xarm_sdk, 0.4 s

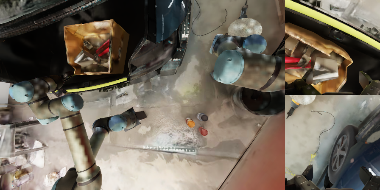R 371 -542 875, 49 -4 -87, 3 100 -2, 87. L 379 542 861, 47 2 -88, -2 100 2, 88. Camera -86 63 1444, 21 19 -96, -47 -84 -27
right.set_servo_cartesian([371.0, -542.0, 874.8, -178.6, 29.1, 178.7])
right.set_gripper_position(844)
left.set_servo_cartesian([378.6, 542.1, 860.5, 178.9, 28.3, -179.6])
left.set_gripper_position(849)

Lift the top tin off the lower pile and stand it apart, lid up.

right.set_servo_cartesian([373.7, -496.0, 837.7, -180.5, 26.5, 185.3])
